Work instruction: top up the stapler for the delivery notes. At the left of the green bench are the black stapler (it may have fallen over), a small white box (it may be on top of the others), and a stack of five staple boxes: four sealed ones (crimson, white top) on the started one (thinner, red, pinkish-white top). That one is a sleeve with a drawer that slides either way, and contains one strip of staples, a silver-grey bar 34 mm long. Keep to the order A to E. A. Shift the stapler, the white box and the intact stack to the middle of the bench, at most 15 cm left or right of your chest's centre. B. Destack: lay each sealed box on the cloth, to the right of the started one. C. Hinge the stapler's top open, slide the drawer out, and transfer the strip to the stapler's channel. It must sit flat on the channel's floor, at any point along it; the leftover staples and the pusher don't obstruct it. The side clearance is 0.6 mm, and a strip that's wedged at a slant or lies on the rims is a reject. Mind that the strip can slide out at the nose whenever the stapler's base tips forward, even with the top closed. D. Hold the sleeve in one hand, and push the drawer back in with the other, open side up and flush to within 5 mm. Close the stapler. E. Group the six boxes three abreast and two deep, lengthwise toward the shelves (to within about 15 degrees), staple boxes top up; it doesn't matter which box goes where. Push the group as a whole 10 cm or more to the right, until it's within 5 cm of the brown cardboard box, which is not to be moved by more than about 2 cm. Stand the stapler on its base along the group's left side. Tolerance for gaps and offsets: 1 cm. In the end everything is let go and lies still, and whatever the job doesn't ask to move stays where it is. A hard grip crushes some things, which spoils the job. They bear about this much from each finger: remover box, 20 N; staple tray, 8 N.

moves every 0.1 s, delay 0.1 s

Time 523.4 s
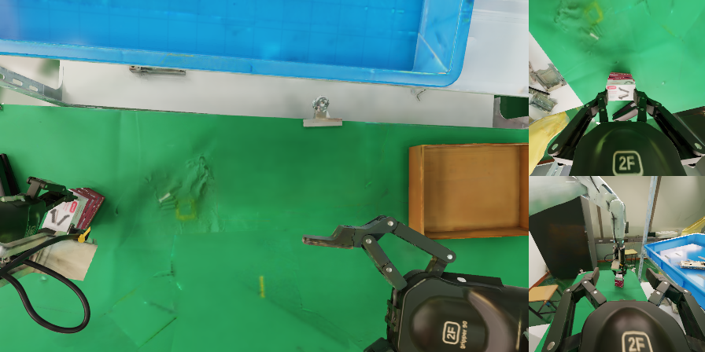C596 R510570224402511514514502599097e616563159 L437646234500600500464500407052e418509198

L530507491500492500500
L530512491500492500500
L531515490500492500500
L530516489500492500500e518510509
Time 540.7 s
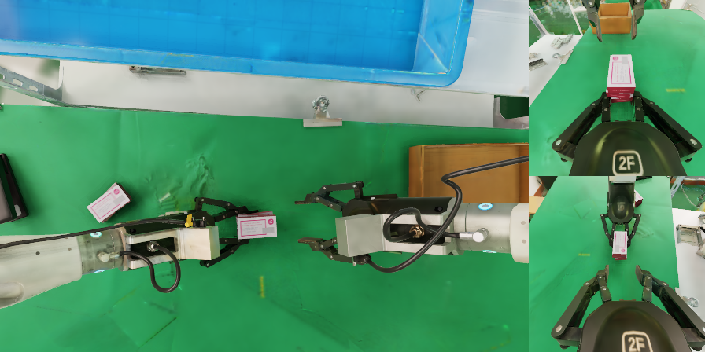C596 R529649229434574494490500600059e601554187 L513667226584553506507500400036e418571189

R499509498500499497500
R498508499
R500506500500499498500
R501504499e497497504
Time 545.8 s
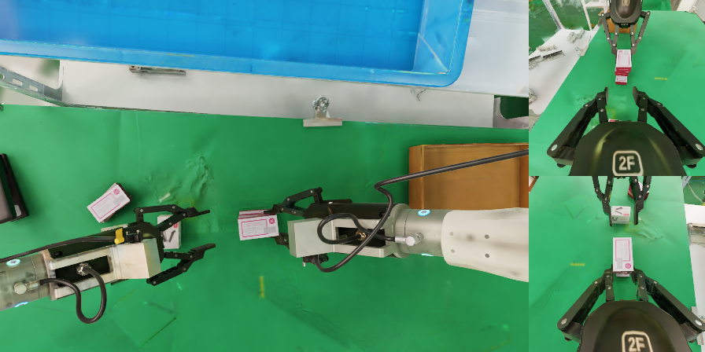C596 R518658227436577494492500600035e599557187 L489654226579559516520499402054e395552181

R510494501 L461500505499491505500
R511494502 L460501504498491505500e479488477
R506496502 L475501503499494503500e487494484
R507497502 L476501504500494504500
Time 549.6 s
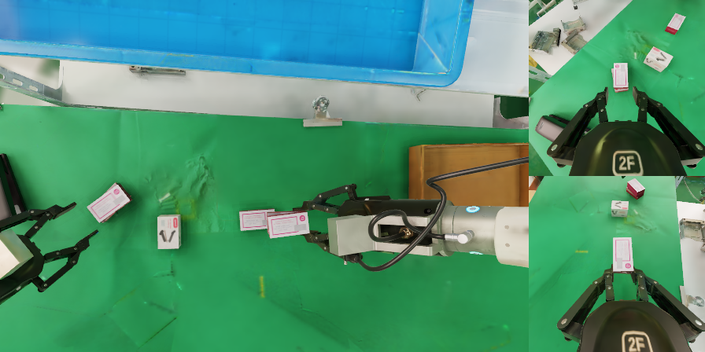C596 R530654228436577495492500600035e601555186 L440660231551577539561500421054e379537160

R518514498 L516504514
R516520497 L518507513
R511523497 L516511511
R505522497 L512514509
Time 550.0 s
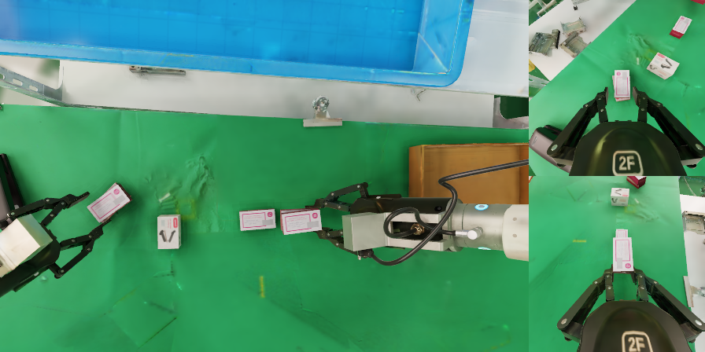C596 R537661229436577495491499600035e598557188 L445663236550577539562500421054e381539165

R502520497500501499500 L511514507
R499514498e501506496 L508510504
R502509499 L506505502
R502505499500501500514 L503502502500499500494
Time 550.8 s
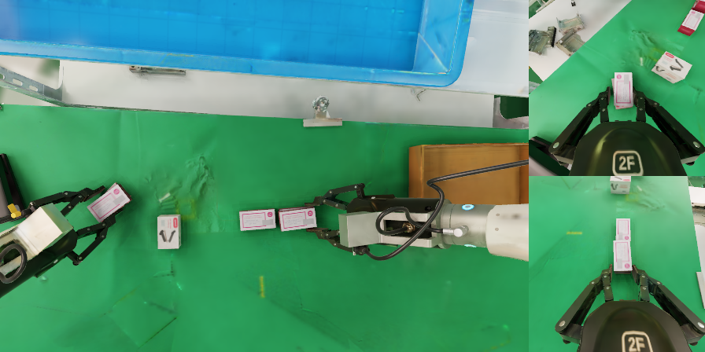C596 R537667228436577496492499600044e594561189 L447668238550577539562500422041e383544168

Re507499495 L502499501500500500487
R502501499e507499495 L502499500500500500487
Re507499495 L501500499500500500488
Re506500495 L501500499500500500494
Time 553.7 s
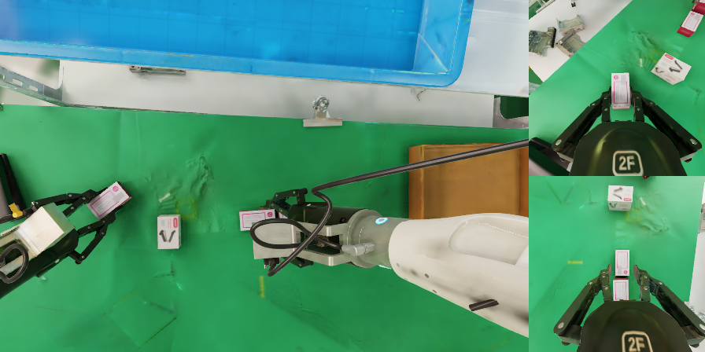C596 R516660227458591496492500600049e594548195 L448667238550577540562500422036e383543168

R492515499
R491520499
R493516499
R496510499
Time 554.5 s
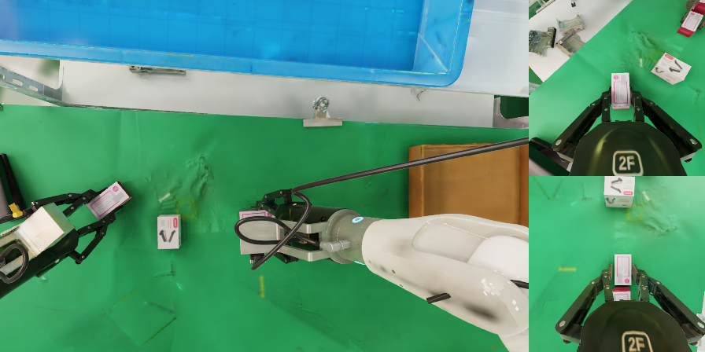C596 R513668227458591497493500600039e590552196 L448667238550577540562500422036e383543168

R500499501500501500486
R499499500500500500491
R500500501500500500492
R500500501500500500492
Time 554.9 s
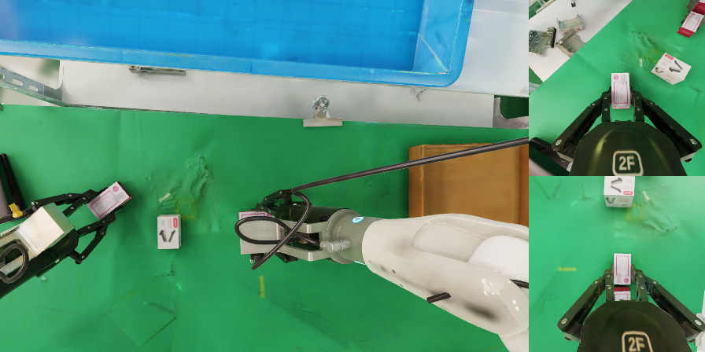C596 R513668227458591497494500600034e591552196 L448667238550577540562500422036e383543168

R499495500
R499491500
R503481501 L500499500
R507474501 L500498500
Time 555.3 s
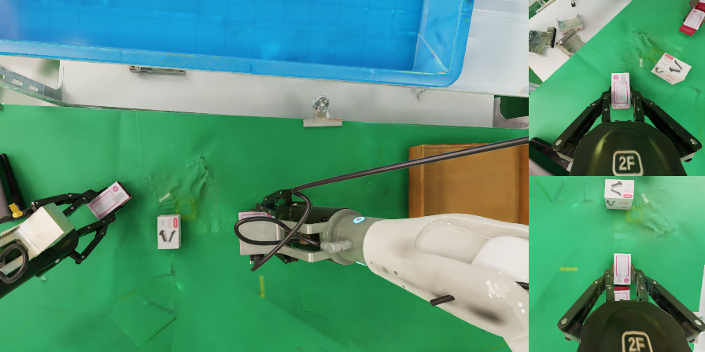C596 R513664226458591497493500600034e592550195 L448667238550577540562500422036e383543168

R520478503 L500497500
R530486502 L500496500
R526493501 L500497500
R520496502 L499498501
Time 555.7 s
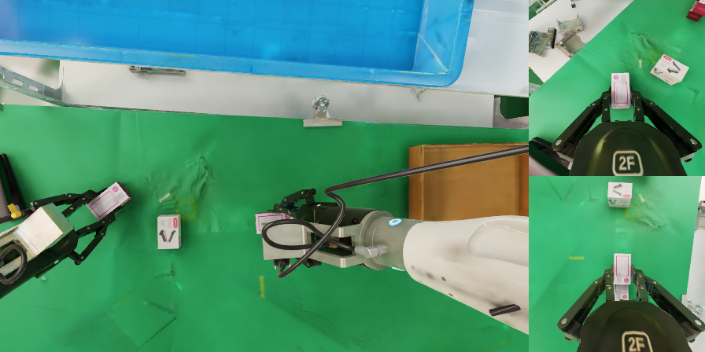C596 R521658227458591497493500600034e597546193 L448666238550577539562500422036e383543168

R519497501 L499498500
R521498501
R516499501
R512499501
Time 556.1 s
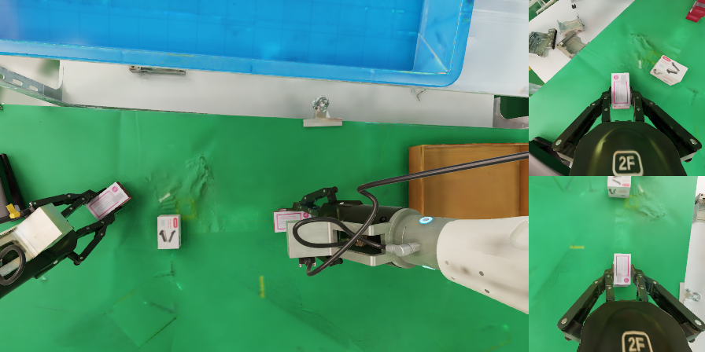C596 R528657228458591497493500600034e601545191 L448666238550577539562500422036e383542168

R509499500
R508500499
R508500500
R508500500
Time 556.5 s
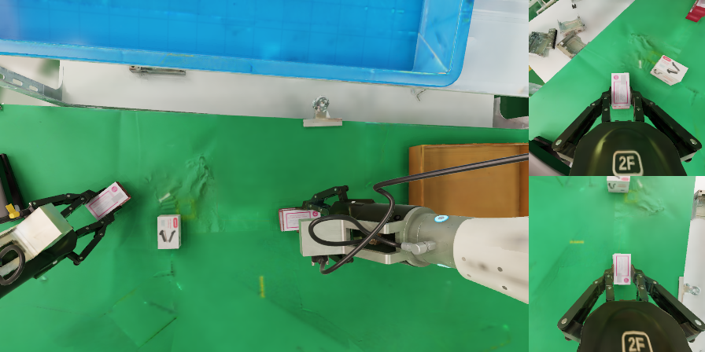C596 R533656228458591497493500600034e602544189 L448666238550577540562500422036e383542168

R508500500
R506500499
R504500499
hold
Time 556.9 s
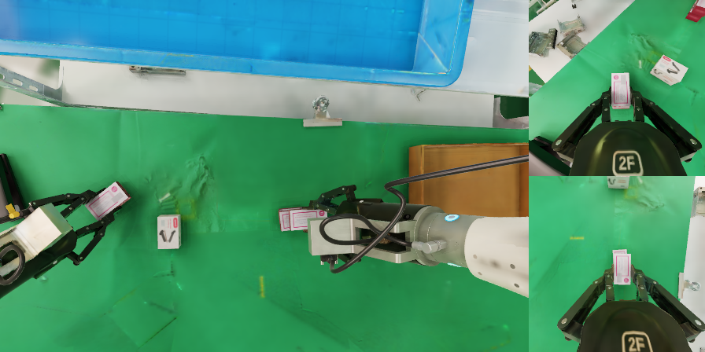C596 R535656229458591497493500600034e603544189 L448666238550577540562500422036e383542168

hold
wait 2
L505500502500501500490
L509499504500503500490
L521499509501506500490
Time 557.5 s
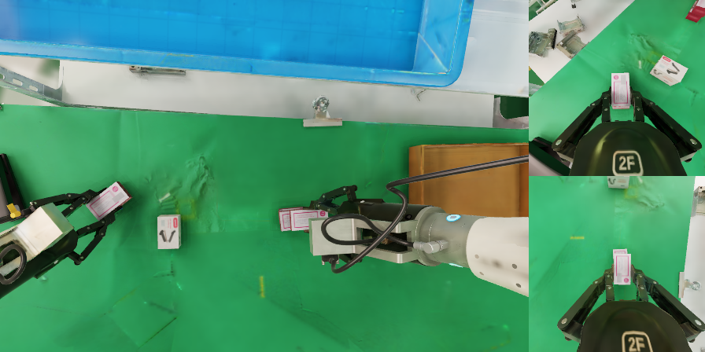C596 R535656228458591497494500600034e603544189 L449666238550577539562500421036e384542169

L529499512501509500490
L536499512500510499490
L537499513500510500490
L524499507500507500490
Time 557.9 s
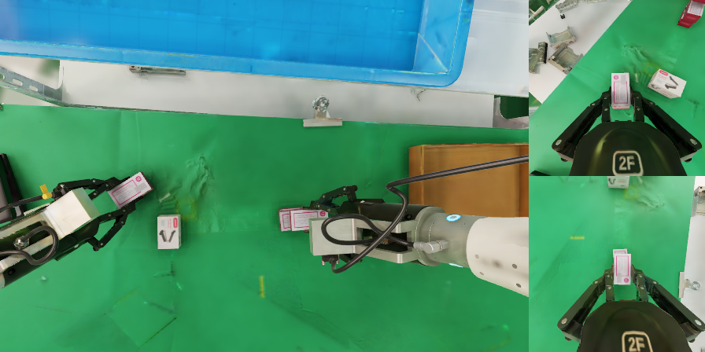C596 R535656228458591497494500600034e603544189 L460666243554577534552500415036e390543178

L525499503500507500490
L530501501500508500490
L528499501500507499490
L527499500500506500490
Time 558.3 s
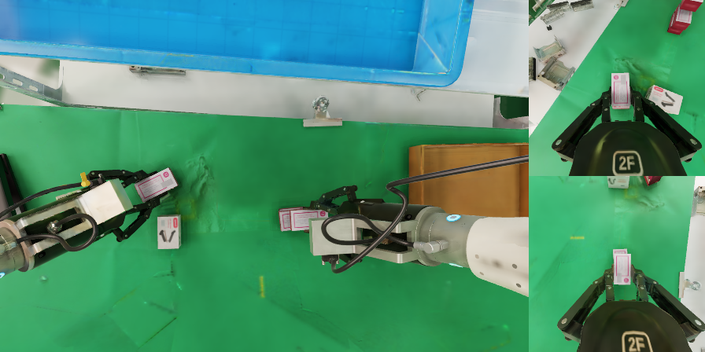C596 R535656228458591497494500600034e603544189 L472665245558577527542500409036e397543186

L532500500500507500490
L529499499500507499490
L527500496500507500490
L533501492500508500490
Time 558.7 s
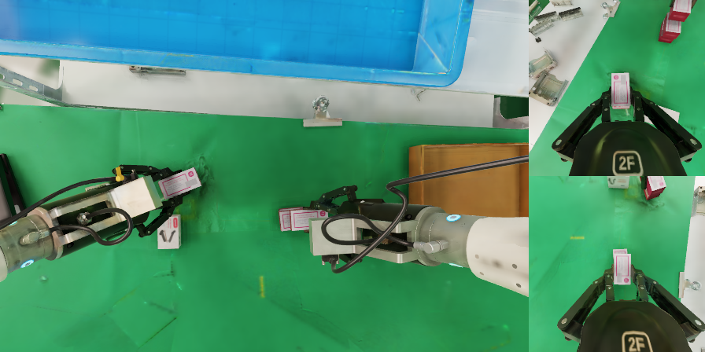C596 R535656228458591497494500600035e603544189 L481665245560577523535500407036e403544191

L527500493500506500490
L523500489500506500490
L527500484500508500490
L525499485500507499490
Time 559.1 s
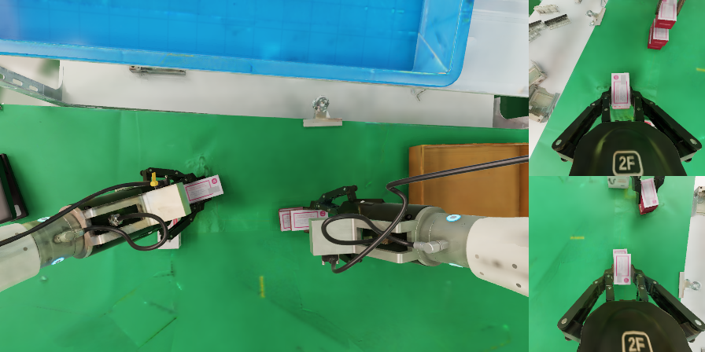C596 R535656228458591497494500600035e603544189 L493666240562577516525500403036e409544196

L523500485500507500490
L527500482500508500490
L525499483500507500490e509503504
L520500487500505500490
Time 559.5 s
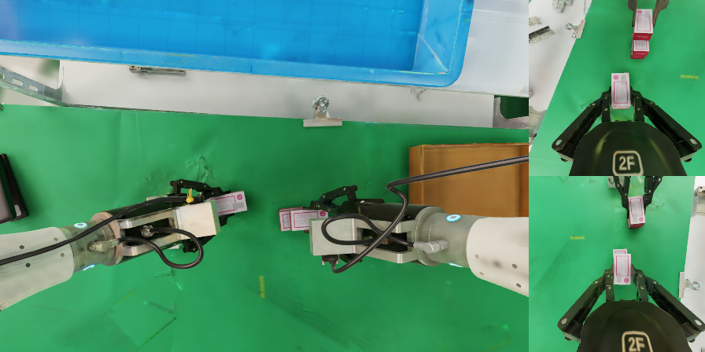C596 R535656228458591497494500600035e603544189 L503665234563577510516499401036e414544198

L519500488501506500490
L520500486500505499490
L516500489500504500490
L509500494
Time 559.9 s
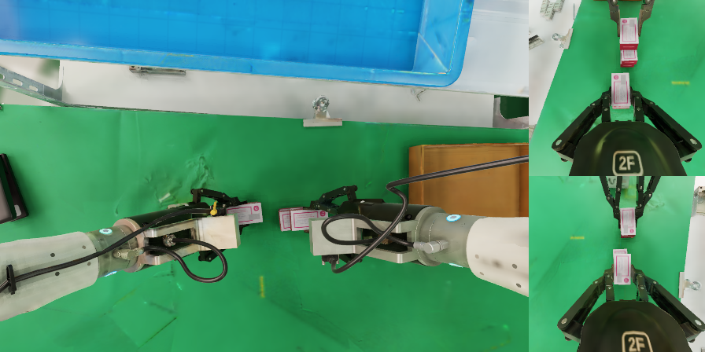C596 R535656228458591497494500600035e603544189 L509666230563577506510500400036e417545200

L508500495500503500490
L508502495
L509502494500502500490
L508503494500502500490
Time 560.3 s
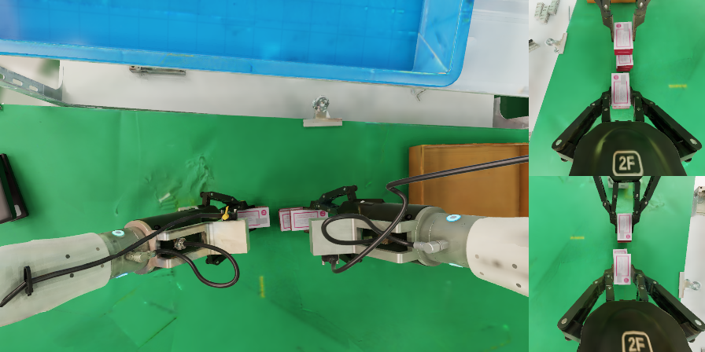C596 R535656228458591497494500600035e603544189 L512666228564577505507500400036e419545201

L507503494500502500490
L506502495500502500490
L504503497
L503504498
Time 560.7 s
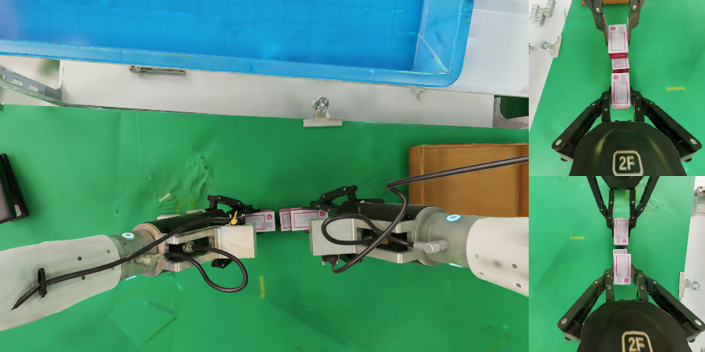C596 R535656228458591497494500600035e603544189 L514666227564577503505500400036e420545201

L502503499
L502501500
L502500500
L502500499
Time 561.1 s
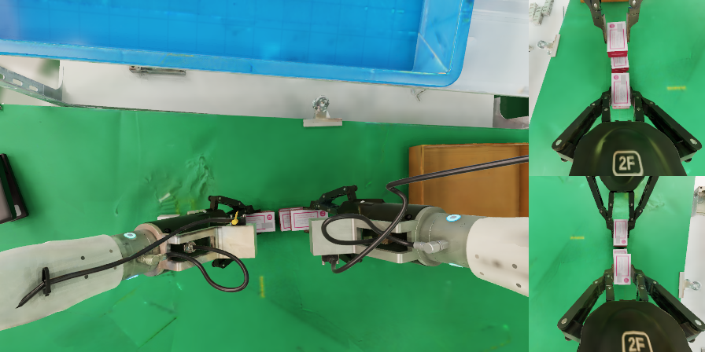C596 R535656228458591497494500600035e603544189 L514667227563577503505500400036e421546201

L502500499
L502500499
hold
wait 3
L500500500500501500515
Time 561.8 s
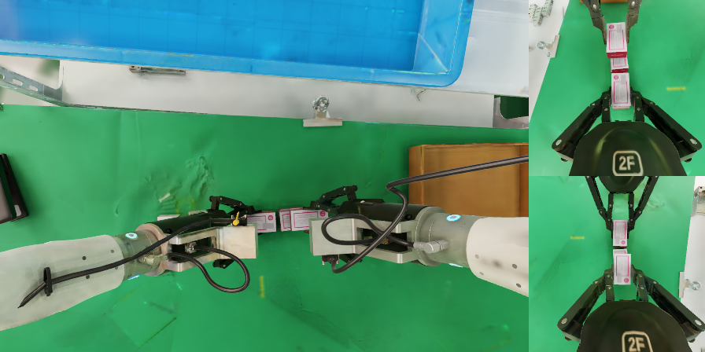C596 R535656228458591497494500600035e603544189 L514668226564577503505500400036e421546201

L500500500500501500515
L500500500500500500512
hold
hold
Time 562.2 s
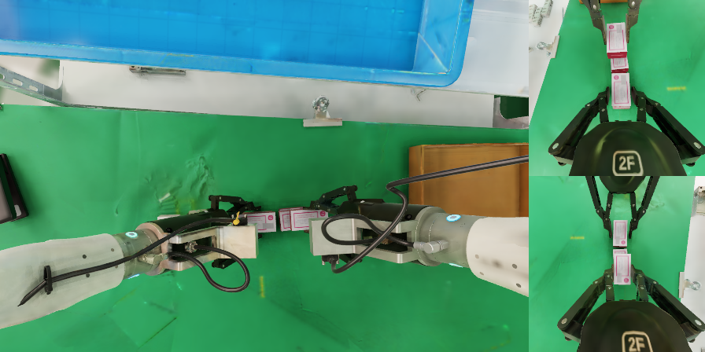C596 R535656228458591497494500600035e603544189 L515667226564577503504500400049e421546201

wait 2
L497495500
L494491500
L484486502500502501506
L474482503501505502506
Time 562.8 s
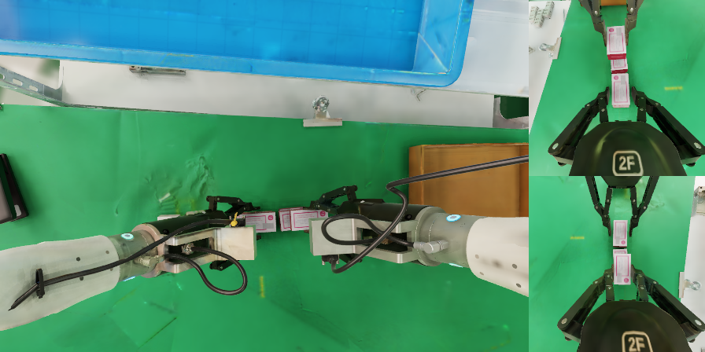C596 R535656228458591497494500600035e603544189 L512664226564577502503500400051e419543201

L467487507502508504500
L464494508502510506500
L468497506501509506500
R495500500 L470496505501510505500
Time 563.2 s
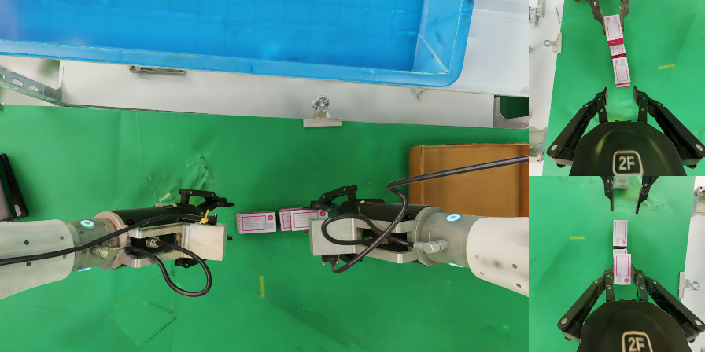C596 R535656228458591497494500600035e603544189 L500661228559581497492502400055e418538201

R491500499 L466497506502512506500
R489500499 L467498507502511506500
R483501499 L468498506502511506500e507504502
R475501499 L466498505501511506500e509507503
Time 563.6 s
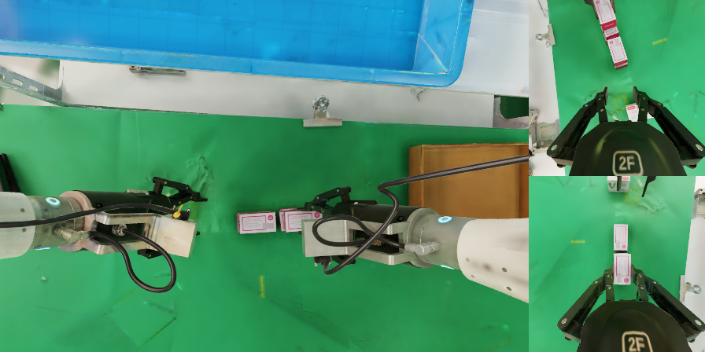C596 R531656228458591497495501600035e602545190 L484659231550586490474503403055e422538203

R472501499 L468498504501511506500
R473501499 L469498505502510506500
R472502499501500500490 L468498505502511506500
R473501499 L467499505502510507500
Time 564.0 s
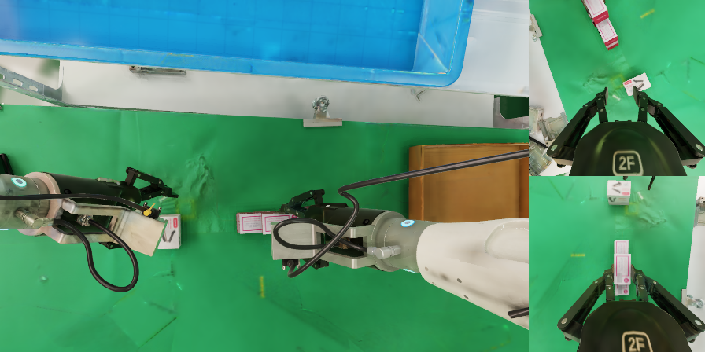C596 R519657227458591497495501600035e597545193 L470658234540591486459503409055e426540204

R480504499 L469498503503510507500e507501502
R486506500 L466498505504511507500
R489507499 L466497508505509506500
R494506498 L468497508505509505500e494491500
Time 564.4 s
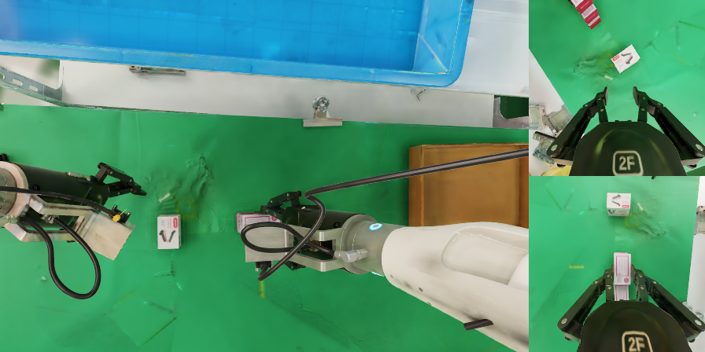C596 R513658226458591498495500600035e594546195 L458658235530594485447503415055e429541205

R498505499 L464497509505511505500
R500504500 L466497509505510505500
R499503500500500500514 L467498506504510505500e493495499
R499502500500500500511 L464497508505511505500
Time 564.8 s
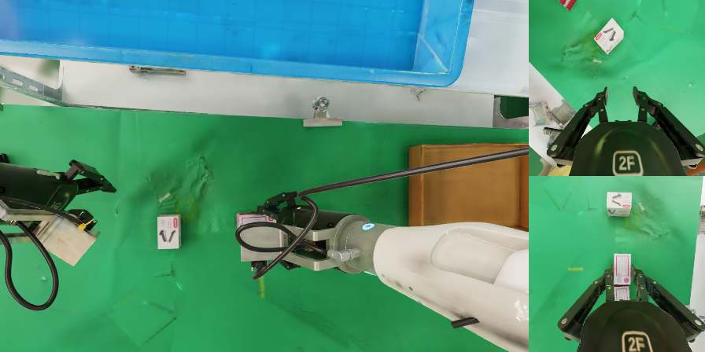C596 R512660226458591498495500600035e593547196 L444657238521597487434504425055e427539205

R499501499500500500508 L466497508505510504500
R501498500 L467497509504510504500
R501496499 L464498509504511505500e496501499
R502495500 L467498506504510504500
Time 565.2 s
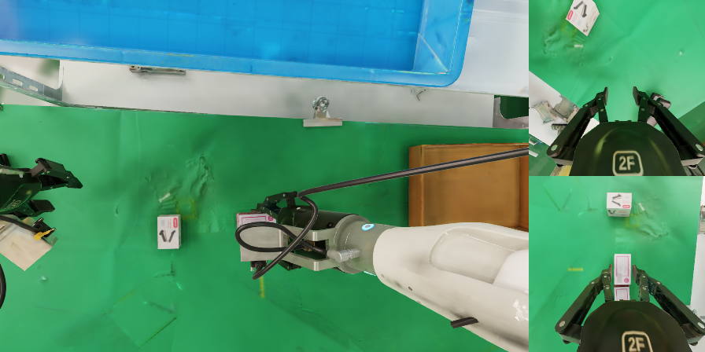C596 R512660226458591498495500600044e593547195 L430656241513599491422504437055e424537204

R507493501500500500506 L467498506504510503500
R513491501500499500506 L464497509504511504500
R514491502 L466497508504509504500
R521494502 L466498506503509504500
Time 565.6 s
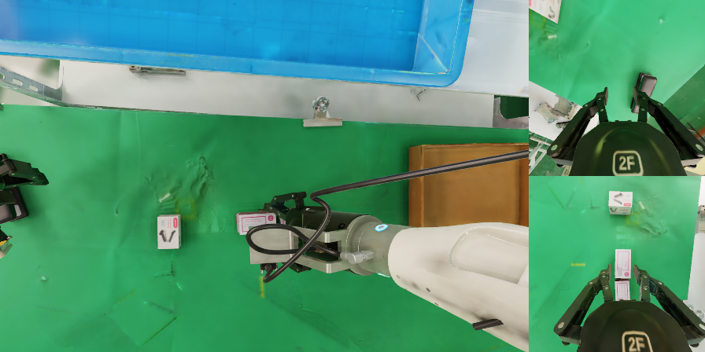C596 R517657226458591497494500600049e596546194 L415655244506600496412503452055e421537203

R527497502500499500500 L464497508504510504500
R528500502500499499500 L469498506503509504500
R522500501500499500500 L478499504502505503500
R519500500 L488499503502503501500
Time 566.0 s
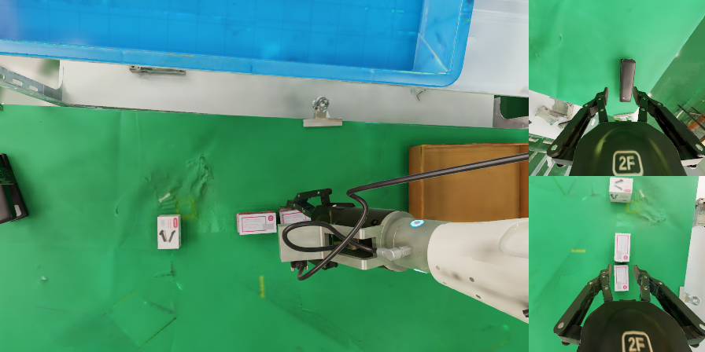C596 R526656227458591497492500600049e600544192 L404654246501600499407500463055e418537202

R517500500 L491499502
R513501500499499500500 L492499502501502501500
R510501500 L495499502
R507500500 L496500501
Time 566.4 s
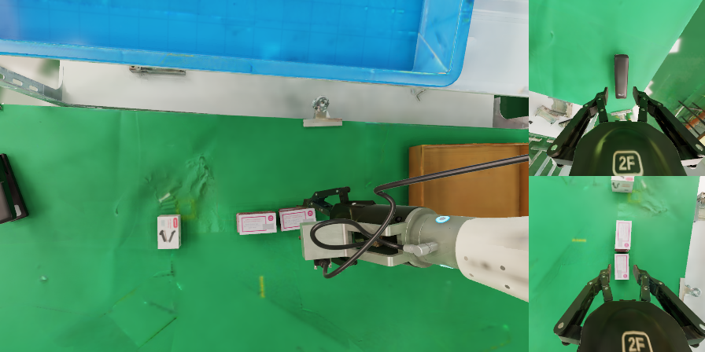C596 R533656228458591496490500600049e602544190 L401654247500600501406500467055e417537201

R506500499 L497500500
R507500500
R507500500 L503500500
R507500500500499500500 L502500500e497496499
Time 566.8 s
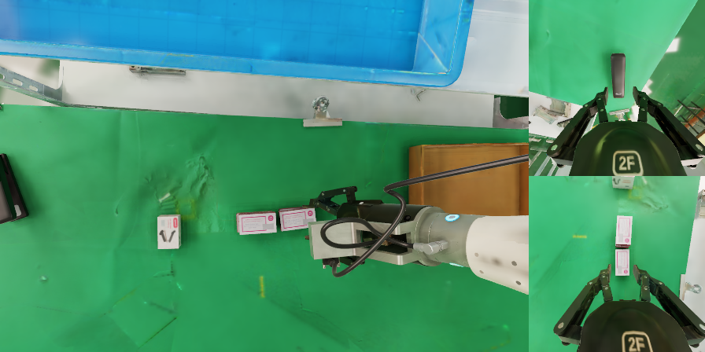C596 R536656228458591496490500600049e603544189 L399654247499600501406499466055e417538201

R504500500 Le496495499
Le496495499
Le496495499
Le496495499
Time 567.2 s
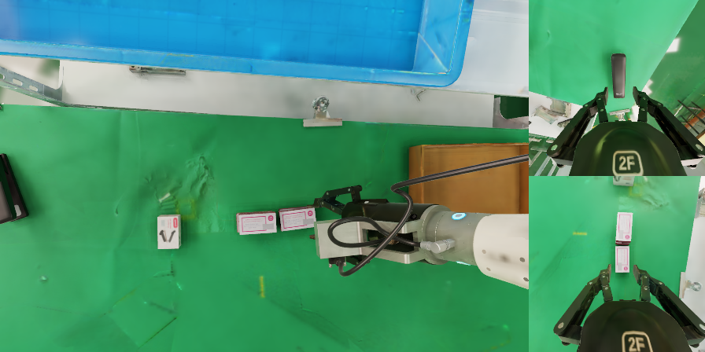C596 R537656228458591495489500599049e603544189 L400654247499600501406500467055e417538201

Le496495499
Le496495499
L502504498500501500494
L503508495500501500494
R497502500 L503518493500500500495
R495504500 L500524493
R490509500 L498526495
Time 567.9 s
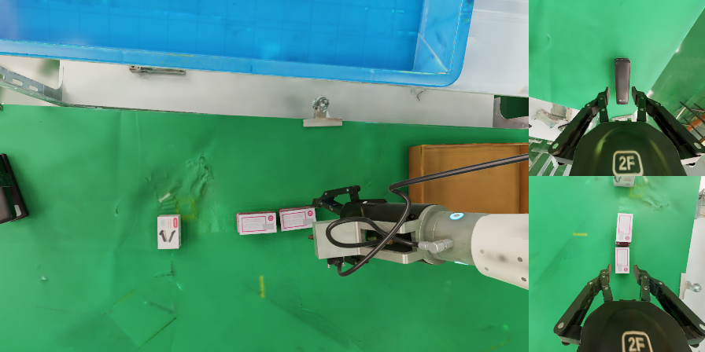C596 R536657228458591495489500599049e602545189 L403661244500600501406500467049e415538200

R487513499 L496525498
R489515498 L499517500e512523502
R494514499 L502509500e510516502
R498510499 L500503501e508511502
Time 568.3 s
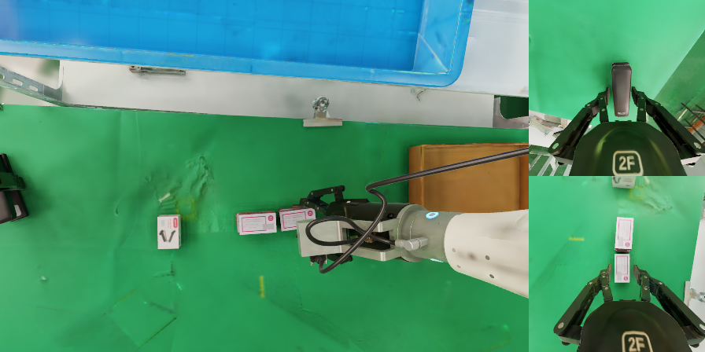C596 R531661227458590495489500599049e600547190 L402668244500600501405500467049e415543199

R499507499 Le507508502
R500504500500499499491 L499500500500501500491e506506502
R501503500500499499491 L499500500500501500491e506506502
R502501500500500500482 L499500499499500500482e506506501
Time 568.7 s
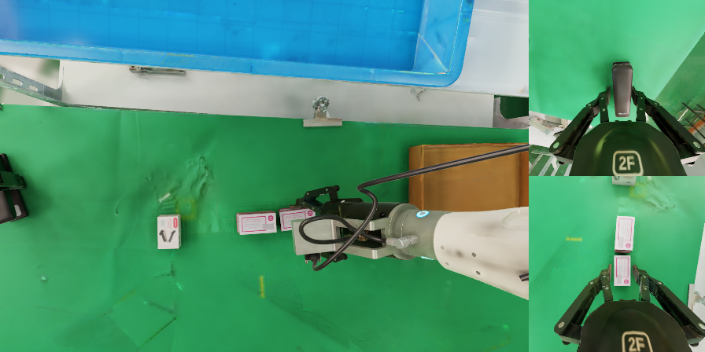C596 R530663227458591495489500599045e599549191 L402668244500600501405500468044e416544200

R502501500500500500482 L499500499499500500482e505506501
R502501500500500500488 L500501500500500500487
R501501499500500500494 L500500500500500500491
L499500500500500500491
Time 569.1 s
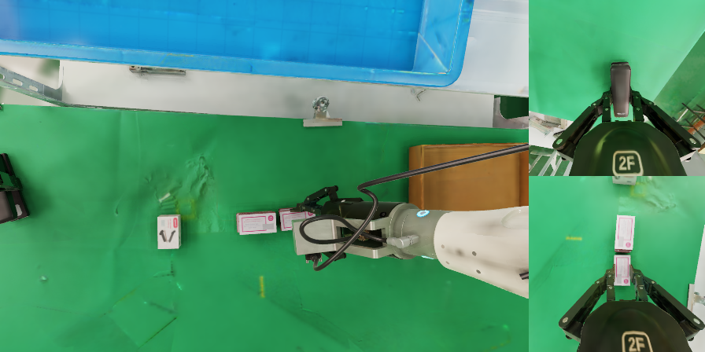C596 R531663227458591495488500599030e599549191 L402668244500600501405500468033e417545200

L499500500500500500491
hold
R501496500500501500506 L500496500500499500490
R501492500 L500493500500498500490
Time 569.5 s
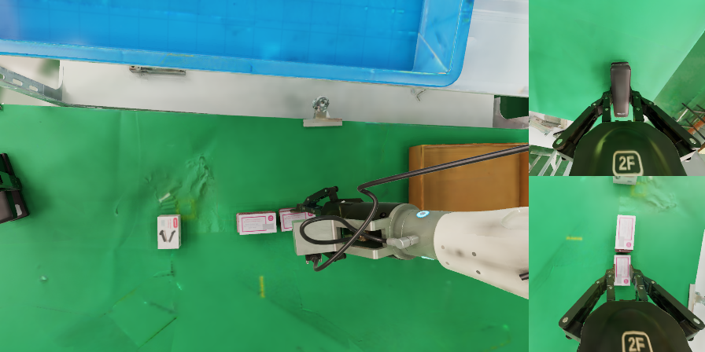C596 R531663227458591495489501599030e599548191 L402668244500600501405500467033e417544200

R499482502501501500500 L508487500500493500490
R497473502501502500500 L514483500500488500490
R490477501 L525487502500487500490
R483486500500501499500 L529494501500486500490
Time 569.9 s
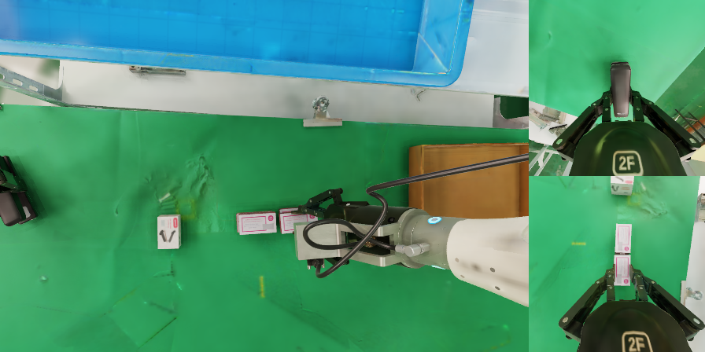C596 R529655227458591497492500600030e601545191 L408664243500600499412500452033e414536200

R482491499 L528497501500490500490
R476495500501500500500 L527497502500491500490
R471500500 L532498502500488500490
R471500499501500501500 L531498501500490500490
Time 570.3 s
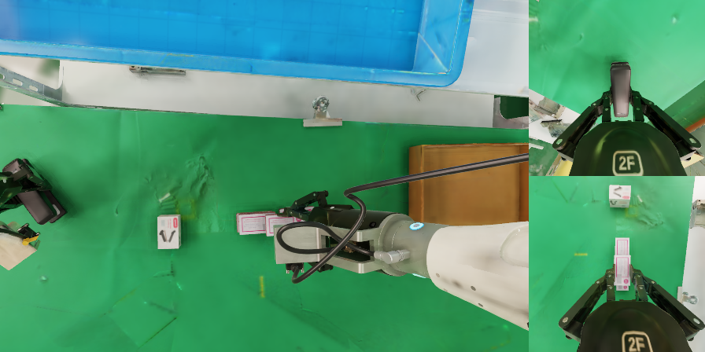C596 R521653226458591497494501600030e599543193 L419663242501600498421499438033e416531201

R479502501 L531498501501490500490e507494503
R485505500 L533498501501488499490e508496503
R488506499500500500500 L531498502500491499490
R493505499 L531498503500489500490
